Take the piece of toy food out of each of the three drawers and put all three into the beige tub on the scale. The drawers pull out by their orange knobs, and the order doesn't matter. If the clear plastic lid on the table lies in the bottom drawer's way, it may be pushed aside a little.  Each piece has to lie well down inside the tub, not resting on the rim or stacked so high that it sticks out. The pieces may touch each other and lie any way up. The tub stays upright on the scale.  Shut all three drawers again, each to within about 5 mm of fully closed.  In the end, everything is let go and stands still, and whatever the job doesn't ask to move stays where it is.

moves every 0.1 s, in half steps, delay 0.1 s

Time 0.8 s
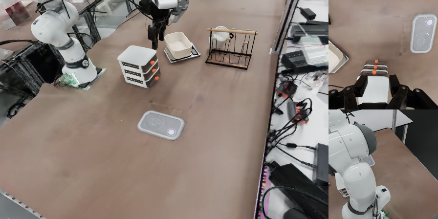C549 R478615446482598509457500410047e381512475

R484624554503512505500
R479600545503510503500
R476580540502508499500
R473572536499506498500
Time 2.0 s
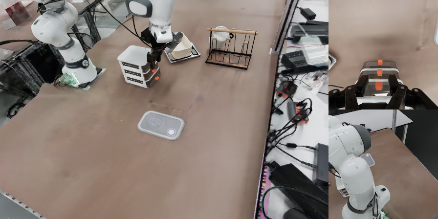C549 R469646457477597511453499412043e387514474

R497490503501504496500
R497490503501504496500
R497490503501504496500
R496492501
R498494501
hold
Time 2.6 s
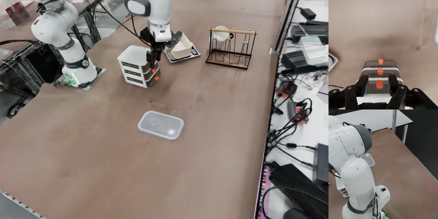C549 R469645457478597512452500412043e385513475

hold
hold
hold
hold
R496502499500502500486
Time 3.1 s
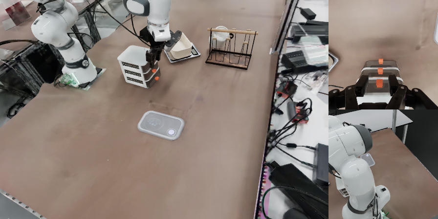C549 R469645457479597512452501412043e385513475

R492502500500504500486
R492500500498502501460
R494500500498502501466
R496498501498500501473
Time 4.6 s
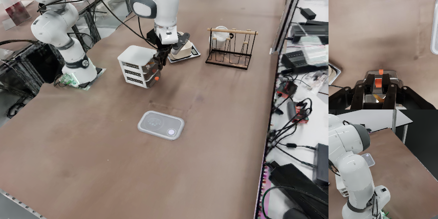C549 R479645450482598513449502414015e392517472

R586502444500494506490
R572502452500494506490
R547502467500494506490
R529502476500494506490
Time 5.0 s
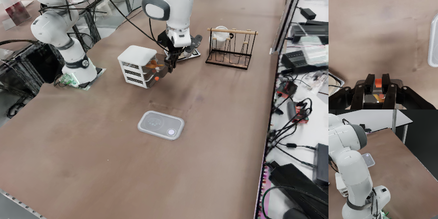C549 R491645444482598513448502414015e401522468

R514502484500494506528
R507502488500494506528
R503486489500494506528
R499470488500492508521
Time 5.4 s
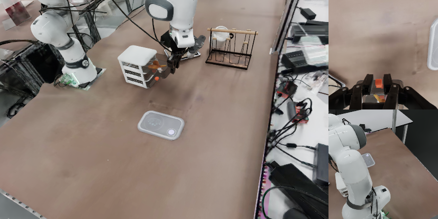C549 R493645443483598513448502414025e403523467

R499442490500494508514
R497416490498494507508
R478418502497494505500
R457428516497494503500
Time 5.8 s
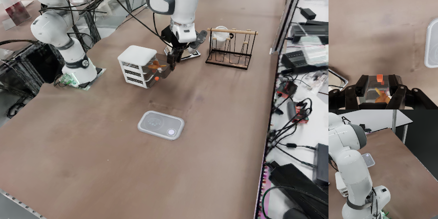C549 R494638442482597514449502414043e401522468

R430462531494494502500
R409490547494494502500
R413522546494494502500
R430544540494496500500
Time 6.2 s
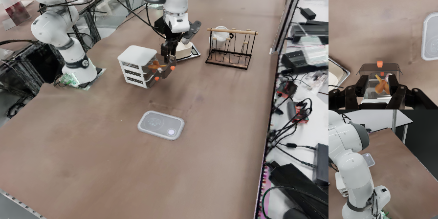C549 R487632446482598513450502414043e394517471

R451550526494498500500
R467548517
R482532509
R491516505
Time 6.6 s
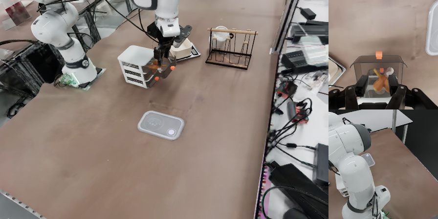C549 R480638450483598512450502413043e389515473

R497504503
hold
hold
hold
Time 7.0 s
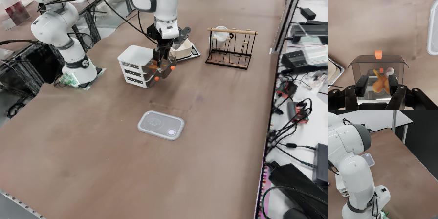C549 R479640451483598512450502414043e389515473

hold
R497500497
R499502496
hold
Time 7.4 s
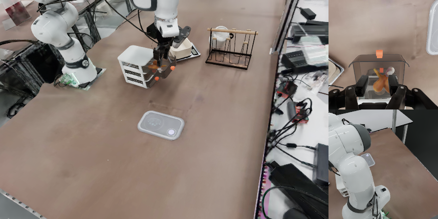C549 R479639451482598510450500413043e389515473

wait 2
R494508502
R487514506501502502500
R479520508501506502513
R476524511500506500513
R476526513502506499518
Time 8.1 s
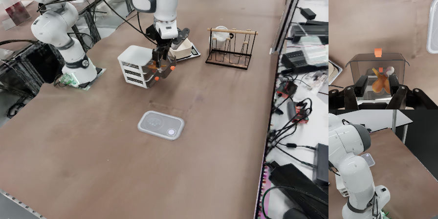C549 R477642451482598510449500414049e389515473

R477528515502506499511
R483530513502504499505
R489530511
R494520510
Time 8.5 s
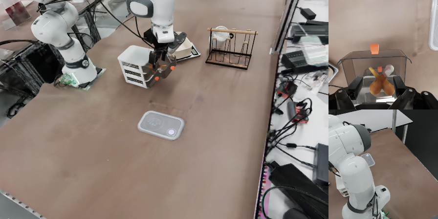C549 R474646452482598510448499415063e388515473

R500512508
R503504505
R505502505
R505502505
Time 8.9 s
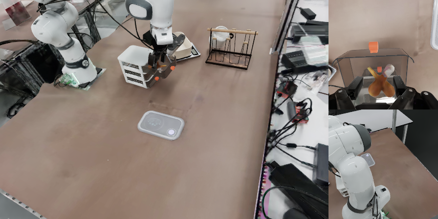C549 R473648453482598510448499415063e388515474

R505502505
R505502505
R505502505
R503502505
R503502505
R503502503
R503502503
R503502503
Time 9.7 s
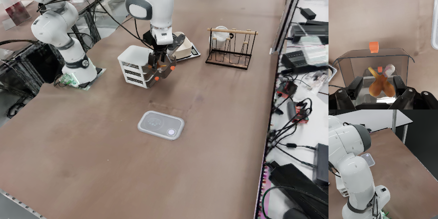C549 R473648453482598510447499415063e388515474

R502502501
hold
hold
hold
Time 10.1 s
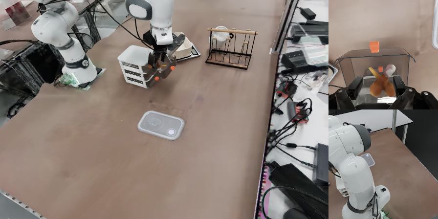C549 R473648454482598511447500415063e388515474

hold
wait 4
R504498499500500500460
R504500499500500500460
R502500499500500500460
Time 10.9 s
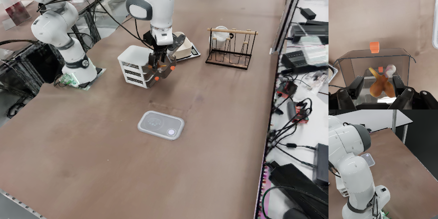C549 R474648454482598511447500415057e388515473

R500500500500500500460
R500500500500500500460
R500500500500500500460
R496502501500500500467
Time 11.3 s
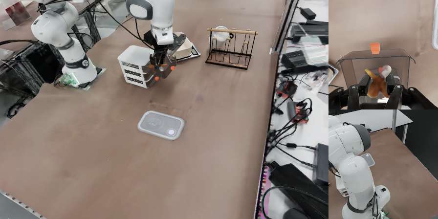C549 R474648453483598511447500415033e389515473

R496502501500500500467
R505496497500500500467
R516488490
R521468486
R521448486
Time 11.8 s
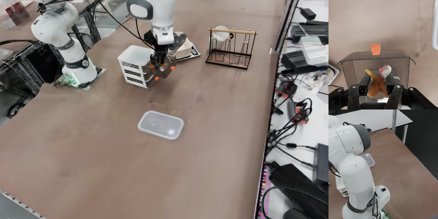C549 R476647453484598511447500415033e389515473

R513414486
R507384488
R506370500501498504490
R506368515501496504490
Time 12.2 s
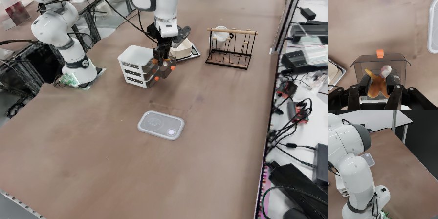C549 R480637452484598511447501415033e388514474

R513402555501478502490
R523436591498462501490
R532472634498446501490
R538494656496436501490
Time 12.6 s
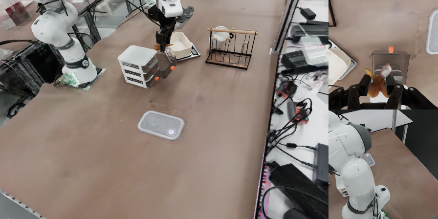C549 R485624460485598510457502410033e385513476

R543506660496432501490
R550512656494430502490
R557518648494430500490
R564522644493428498490
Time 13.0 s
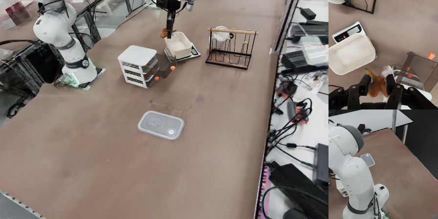C549 R491624489483598506489504401033e389515481

R561542625493432498490
R557562605493438498490
R547584566493458498490
R539596537493476498490
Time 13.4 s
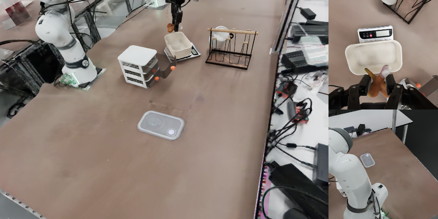C549 R498631511484599499521503402033e399519485

R529582509496488499490
R521562494496494499490
R517530487495496497490
R514506484493496498490
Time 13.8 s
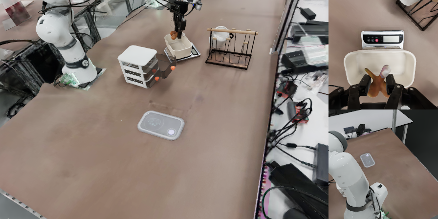C549 R500644516483599499527503404033e407524487

R512494482493496496490
R510490483493496496490
R508492483493496498490
R506492484493496498490
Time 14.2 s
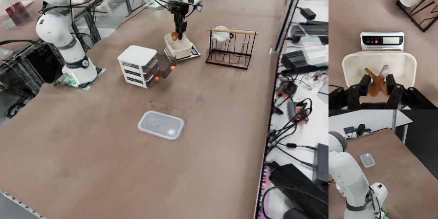C549 R501645516484599499527503404033e408525487

R506492484493496498490
R506492484493496498490
R504494484493496498490
R504494484493496498490
R503494487496498499490
R501494489
R501494489
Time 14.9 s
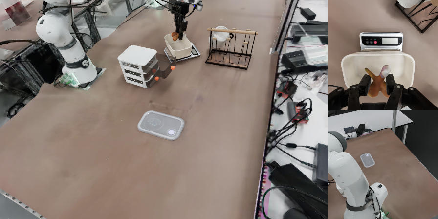C549 R502645515484599498528502404033e408525487

R501494489
R501494489
R501496489
R499496490
R497496490
R498496492
R498496492
R498496492
R498498492
R496498493
R496498493
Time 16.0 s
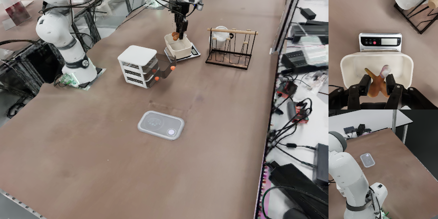C549 R502644515485599497529501404033e408525487

R496498493
R496498493
R496498493
R497498495
R495498495
R495498497
R495498497
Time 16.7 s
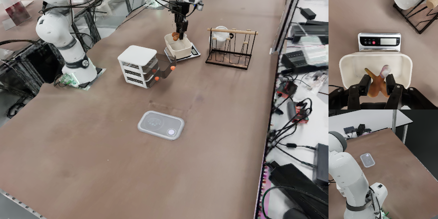C549 R502644514485599496529501404033e408525487

R496498499
R496498499
R496498499
R496498499
R496498499
R496498499
R498496499
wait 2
R498514501
R499530502
R499556502
R501580504
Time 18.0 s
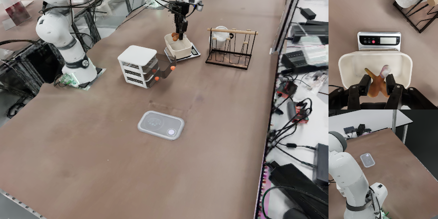C549 R502645514484599496529501404033e408525486

R503594505
R506600507
R508588506
R508572508
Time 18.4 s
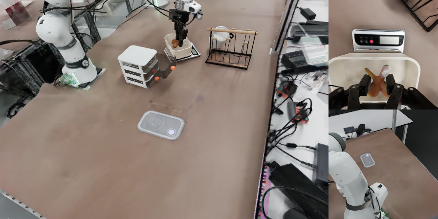C549 R501657513483598496530501405033e412529486

R508546508498502494490
R508526508498502494490
R507514511498504494514
R506510509498504494512
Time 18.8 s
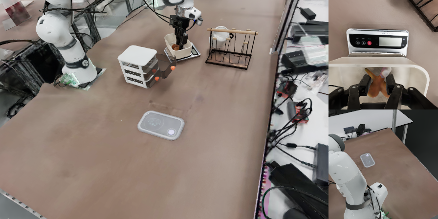C549 R501663513483598496530501405033e415531486

R506510509498504494512
R508510506500504494507
R508510506500504494500
R505510505
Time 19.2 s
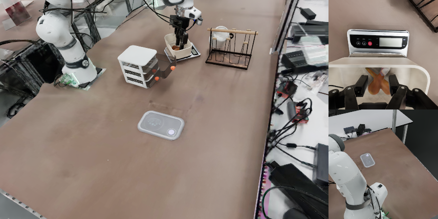C549 R501663514483598496530501405045e415531486

R503510505
R504510507
R504510507
R504510507
R504510507
R504510507
R502510506
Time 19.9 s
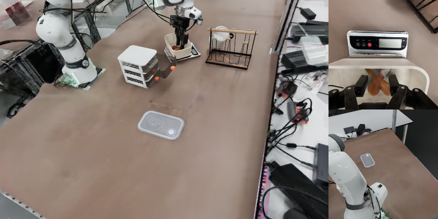C549 R502663514484599496530501405045e415531487

R499508504
R499504502
hold
hold
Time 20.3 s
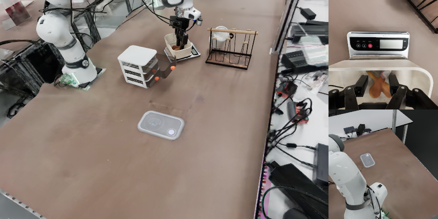C549 R502664515485599496529500404045e415531487

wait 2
R500482500
R500466500
R500422500
R498382499
R494352493
